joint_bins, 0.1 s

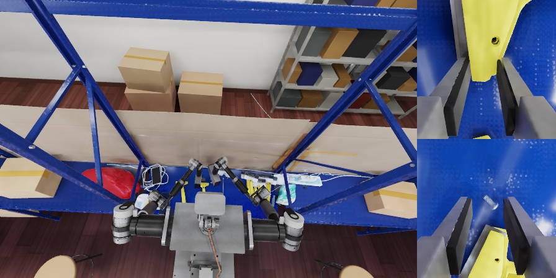R joints 135 -95 -134 -71 34 105 114, 401 -30 29, -5 9 -99, -93 -38 1, 20. L joints 53 98 123 76 -14 -116 -124, 378 85 27, -7 7 -100, -100 5 7, 16. Camera -87 15 1464, 53 0 -85, 4 -100 2

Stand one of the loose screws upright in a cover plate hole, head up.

128 128 128 128 128 128 128 62 128 128 128 128 128 128 128 46
